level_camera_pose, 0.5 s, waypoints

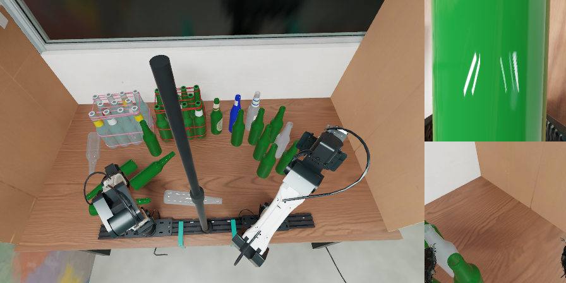R 371 603 384, 61 38 70, 75 0 -66, 91. L -441 978 291, -36 92 -17, -14 13 98, 66. Camera 1008, -1 84 55, 100 1 0
R593651346561538570575500434091 L390745323464592483486513598066

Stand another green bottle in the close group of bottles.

L390736326460591488487507599025
